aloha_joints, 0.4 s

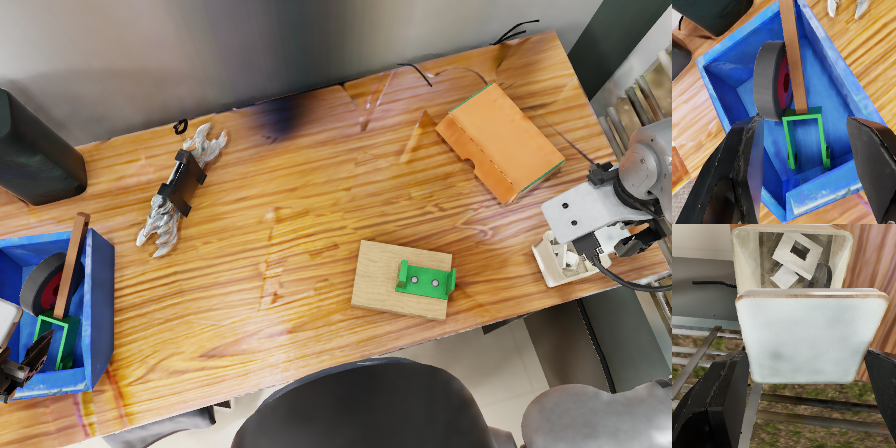R joints -55 -104 67 -6 10 5 69, 195 -341 92, -8 -12 -99, 100 4 -8, 63. L joints -90 126 -97 -19 -60 20 -30, 247 305 128, 61 -20 -77, -58 -78 -25, 46. Camera 87 15 698, 30 -8 -95, -27 -96 0
[-1.578, 2.200, -1.692, -0.335, -1.043, 0.349, -0.524, 0.58, -0.963, -1.813, 1.176, -0.113, 0.176, 0.079, 1.208, 0.79]

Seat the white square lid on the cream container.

[-1.578, 2.200, -1.692, -0.335, -1.043, 0.349, -0.524, 0.57, -0.958, -1.841, 1.176, -0.169, 0.208, 0.097, 1.204, 0.70]
